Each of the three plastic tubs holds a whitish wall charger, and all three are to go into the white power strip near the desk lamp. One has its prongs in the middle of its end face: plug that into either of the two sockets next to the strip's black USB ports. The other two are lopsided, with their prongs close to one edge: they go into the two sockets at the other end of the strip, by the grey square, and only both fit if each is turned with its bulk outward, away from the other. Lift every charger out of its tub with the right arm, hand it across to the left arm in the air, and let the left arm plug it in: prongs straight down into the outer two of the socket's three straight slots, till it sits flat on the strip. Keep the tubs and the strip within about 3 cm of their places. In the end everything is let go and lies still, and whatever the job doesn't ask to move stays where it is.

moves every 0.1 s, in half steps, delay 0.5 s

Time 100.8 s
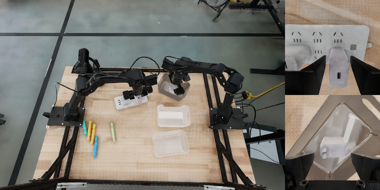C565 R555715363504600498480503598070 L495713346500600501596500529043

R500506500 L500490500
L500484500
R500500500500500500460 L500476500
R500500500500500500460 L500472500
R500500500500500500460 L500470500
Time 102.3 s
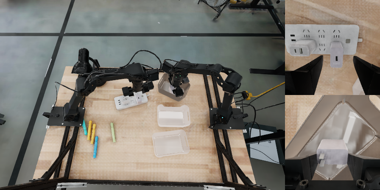C565 R555719363504600498480503598050 L495699346499600501596501529055

R498478502 L500496500
R500480500
R500476500
R500478502
R500478500
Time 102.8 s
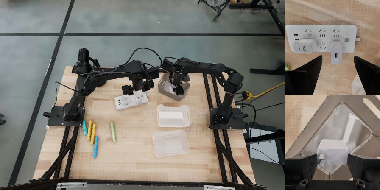C565 R555713363504600498480503598050 L495696346499600501596501529055

R500476500
R498478500
R500480500
R500480500
R500478500
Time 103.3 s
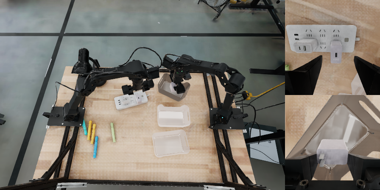C565 R555708363504600498480503598050 L495696345499600501596501529055

R500486500
R500486500
R498486500
R498484502
R500486500
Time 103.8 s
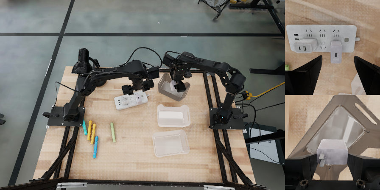C565 R555703363504600497480503598050 L495696345499600501596501529055

R500488500
R500490500
R500488500
R500490500
R500488502
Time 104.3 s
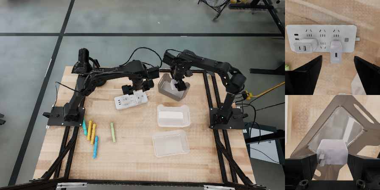C565 R554700363504600497480503598050 L495696345499600501596501529055

R502488500
R500490500
R500490500
R500490500
R500490500
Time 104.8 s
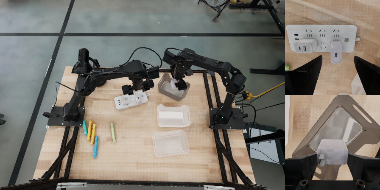C565 R554698363504600498480503598050 L495696345499600501596501529055

R500488500
R500490502
R500494500
hold
hold
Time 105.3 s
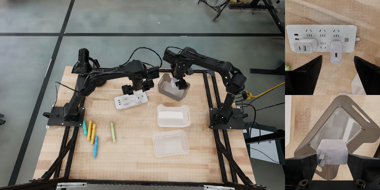C565 R554696363504600497480503598050 L495696345499600501596501529055

hold
L502500500
L504502502502500496500
L508502503502500494500
L514504505503500492500
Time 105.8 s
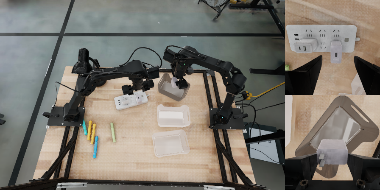C565 R554694363504600497480503598050 L495696346499600501596501529055

L519504508505502488500
L523506508505502486500
L525508508507502485500
L527506508507502483500
L531504510508504479500
L533504511508504477500
L535504511510502475500
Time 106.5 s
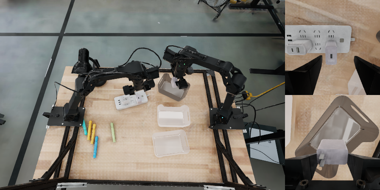C565 R554694363504600498480503598050 L499698347507600504596492528055

L535500513510502475500
L535496513512504473500
L533494511512504471500
L533494509512502471500
L531488510512502469500
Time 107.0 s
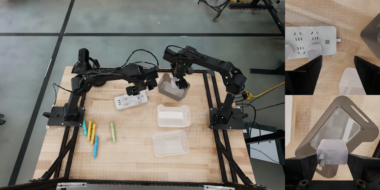C565 R554694363504600498480503598050 L506700349525596510593473524055

L527484510512502469500
L523482508515502467500
L519478508515502467500
L515474507515502467500
L510468503515502465500
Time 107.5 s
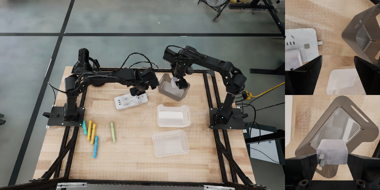C565 R554694363504600498480503598050 L515699352548586519584449518055

L506468500515502465500
L500464502515502467500
L494462500513500467500
L488460499515500465500
L482458497515500465500
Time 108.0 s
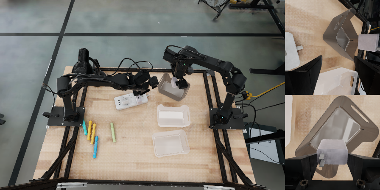C565 R554694363504600498480503598050 L519694354571565527566425509055

L476456494513500467500
L470456494512500469500
L466456493512500469500
L463456491512498469500
L461458489512498471500
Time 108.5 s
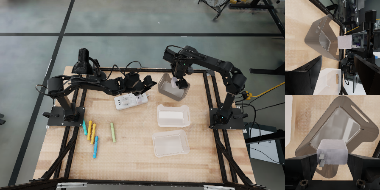C565 R554694363504600498480503598050 L518684354586538533541409498055

L457462489512498473500
L457462489510500473500
L455466488508500475500
L455466490508498477500
L457470491508498479500
